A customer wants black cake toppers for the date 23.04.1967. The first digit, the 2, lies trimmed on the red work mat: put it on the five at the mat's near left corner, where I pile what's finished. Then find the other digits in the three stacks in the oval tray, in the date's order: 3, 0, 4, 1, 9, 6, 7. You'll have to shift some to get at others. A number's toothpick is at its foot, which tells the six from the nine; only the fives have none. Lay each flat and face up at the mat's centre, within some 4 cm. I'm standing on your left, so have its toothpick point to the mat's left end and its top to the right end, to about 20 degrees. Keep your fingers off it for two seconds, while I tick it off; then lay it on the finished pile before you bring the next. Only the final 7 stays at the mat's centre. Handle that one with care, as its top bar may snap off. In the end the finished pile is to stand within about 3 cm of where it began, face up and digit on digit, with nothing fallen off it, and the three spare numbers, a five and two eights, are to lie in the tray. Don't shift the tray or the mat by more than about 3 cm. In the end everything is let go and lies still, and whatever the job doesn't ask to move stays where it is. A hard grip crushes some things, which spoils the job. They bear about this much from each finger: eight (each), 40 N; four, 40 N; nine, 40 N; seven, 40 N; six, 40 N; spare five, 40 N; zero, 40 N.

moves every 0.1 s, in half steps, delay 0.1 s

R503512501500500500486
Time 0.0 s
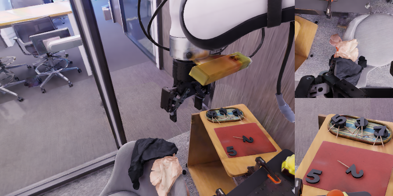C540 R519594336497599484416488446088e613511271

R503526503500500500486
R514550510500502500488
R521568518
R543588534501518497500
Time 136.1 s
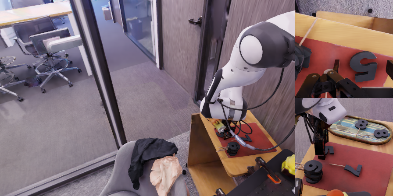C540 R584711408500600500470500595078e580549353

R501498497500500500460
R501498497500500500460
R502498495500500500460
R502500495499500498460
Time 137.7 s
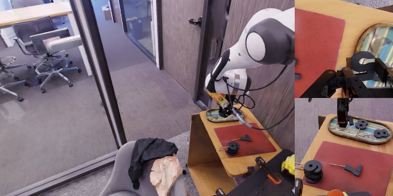C540 R594695437497600500470499595045e584549354

R541588606499498492490
R526588569499498492490
R513580544498498494490
R509560531
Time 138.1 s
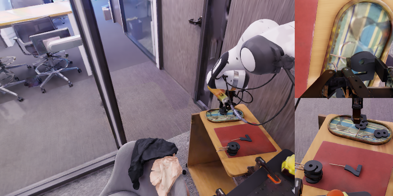C540 R599704447498600500470499595045e586559360

R507542525
R507530521
R507526519
R508524516
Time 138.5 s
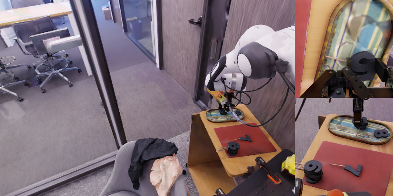C540 R599706449499600499469500595045e586564362

R507524514
R506520511
R500512506
R497504503
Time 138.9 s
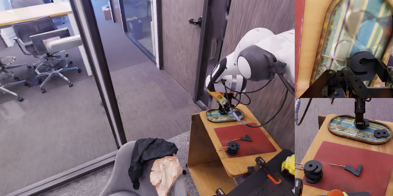C540 R600709451499600499470500595045e587566363

R496498501
hold
R501498496
R501498496
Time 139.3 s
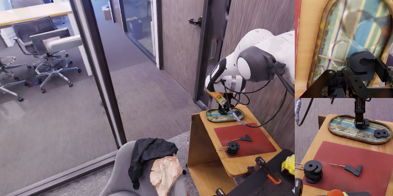C540 R599709451499600500470500595045e587567363

R501498496
R501498496
R501498496
R501498496
R501498496
R501498496
R501498496
R501498496
R501498496
R501498496
R501498496
R501498496
R501498496499500498514
R501498496499500498514
R501484496499500498514
R499468498502500499508
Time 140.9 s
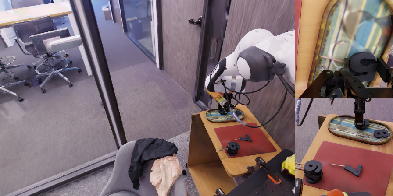C540 R599709450500600499470501595059e587566363

R501438502
R499410504
R501380502
R497360499
